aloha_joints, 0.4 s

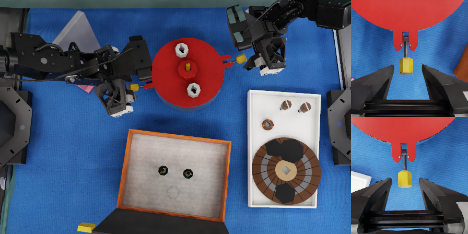R joints -37 3 38 27 39 -73, 164 -158 81, -9 36 -93, 97 26 0, 39. L joints 14 -2 41 1 24 -3, 85 114 80, 9 -35 -93, -96 -26 0, 40. Camera -141 -7 792, 21 2 -98, 1 -100 -2
[0.244, -0.040, 0.714, 0.014, 0.413, -0.046, 0.58, -0.649, 0.044, 0.660, 0.463, 0.674, -1.278, 0.58]

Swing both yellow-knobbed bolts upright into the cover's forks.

[0.251, -0.043, 0.710, 0.015, 0.420, -0.049, 0.58, -0.648, 0.044, 0.661, 0.463, 0.674, -1.285, 0.59]
